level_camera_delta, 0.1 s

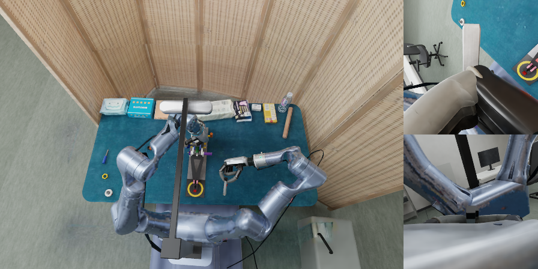R 109 980 269, -48 6 -87, -84 26 48, 11, tips -8 105 111, -23 113 142, -29 85 92, -45 83 82, -60 78 70. L -63 923 419, -62 70 -34, 61 71 35, 18, tips -3 95 111, 16 112 141, 19 65 66, 34 65 59, 50 71 53. Camera 1322, 0 89 46, 100 0 0

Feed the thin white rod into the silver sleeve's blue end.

R488491502516489496489t500500500i500500500l500500500 L500500500500500500482t500500500i500500500m500500500l500500500
